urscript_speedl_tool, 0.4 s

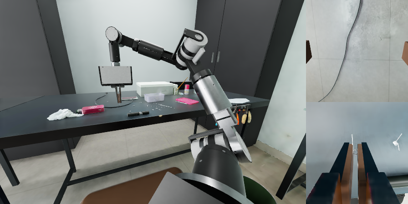R -171 144 509, 1 100 0, 98 -1 22, 3. L -611 294 -197, -25 96 13, 94 21 26, 74. Base. Head -56 17. Camera 208, 0 29 96, 100 0 0

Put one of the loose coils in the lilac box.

speedl(in_tool([0.063, 0.046, -0.018, -0.02, 0.04, 0.11]), a=5) # right
rq_move(254) # right
speedl(in_tool([0.000, 0.000, 0.000, 0.00, 0.00, 0.00]), a=5) # left
rq_move(0) # left
set_base([0.000, 0.000, 0.000])
set_head([0.00, 0.00])
